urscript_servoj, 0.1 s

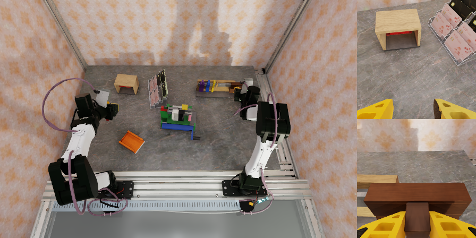R joints -8 116 53 42 -7 -2, 522 -354 86, 93 -1 -36, -1 -100 -1, 20. L joints 17 70 43 -11 24 16, 360 318 171, 79 -23 -57, -27 -96 1, 37. Camera -164 10 953, 49 -1 -87, -1 -100 1
servoj([-0.1346, 2.0232, 0.9325, 0.7244, -0.1137, -0.0333]) # right
rq_move(200) # right
servoj([0.2962, 1.2251, 0.7481, -0.1845, 0.4234, 0.2879]) # left
rq_move(152) # left

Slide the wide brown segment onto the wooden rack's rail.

servoj([-0.1333, 2.0232, 0.9320, 0.7250, -0.1128, -0.0317]) # right
rq_move(209) # right
rq_move(151) # left
